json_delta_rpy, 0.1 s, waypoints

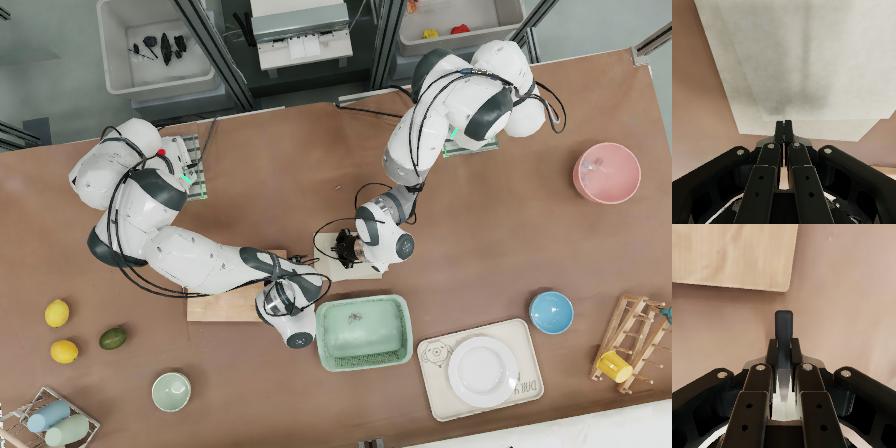R 338 -136 64, -57 0 -82, -82 1 57, 12. L 325 -8 41, -8 -51 -86, 100 -8 -4, 4. Camera 344 -4 1380, -7 1 -100, 18 98 0

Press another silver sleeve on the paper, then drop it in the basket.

{"right": {"position": {"x": 0.5, "y": 14.1, "z": -16.0}, "rotation": {"roll": -0.2, "pitch": -0.2, "yaw": -0.1}, "grip": 0.00}, "left": {"position": {"x": 8.6, "y": 2.5, "z": -2.0}, "rotation": {"roll": 2.8, "pitch": -3.3, "yaw": -4.2}, "grip": 0.00}}
